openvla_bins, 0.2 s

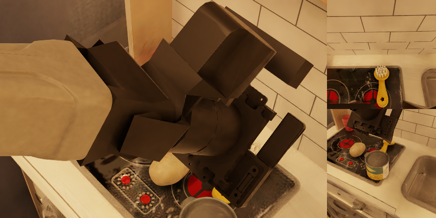R 69 62 571, 50 11 86, 67 58 -47, 74. Camera 556, 0 -64 -77

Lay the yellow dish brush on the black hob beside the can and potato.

128 128 128 128 128 128 255
